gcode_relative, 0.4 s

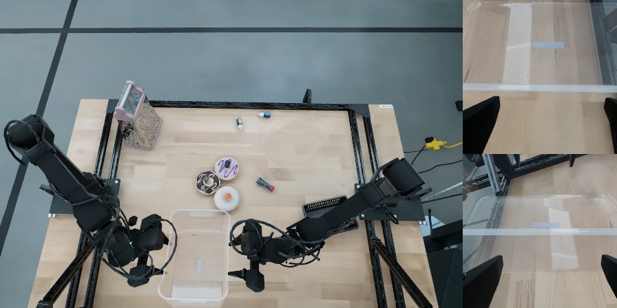R -202 17 112, -14 86 -48, 96 -1 -30, 79. L -203 201 116, -23 -65 -72, -95 1 30, 79. Camera -295 20 1034, 41 0 -91, 1 -100 0

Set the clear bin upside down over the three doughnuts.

T1 G91 G1 X8.4 Y-12.9 Z11.0 A0.0 B11.3 C0.2 S79.8
T2 G91 G1 X10.0 Y-12.6 Z12.3 A0.3 B11.0 C0.1 S79.8
